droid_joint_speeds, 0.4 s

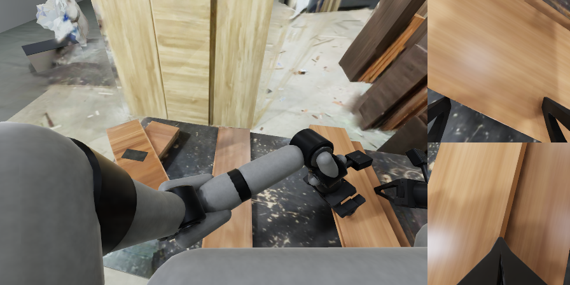R joints 36 43 54 -130 40 71 -48, 377 -395 91, 56 38 -73, 12 -91 -39, 0. L joints -19 -9 -61 -92 30 73 0, 351 -264 97, 0 -56 -83, -92 -32 22, 90. Torso joints 640. Base. Camera 64 62 608, 70 0 -72, 0 -100 -1

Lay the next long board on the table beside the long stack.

[-0.11, -0.23, -0.25, -0.24, 0.01, 0.15, 0.31, 1.00, -0.02, 0.33, 0.11, -0.31, 0.07, 0.07, 0.00, 0.00, 0.000, 0.000, 0.000, 0.004]
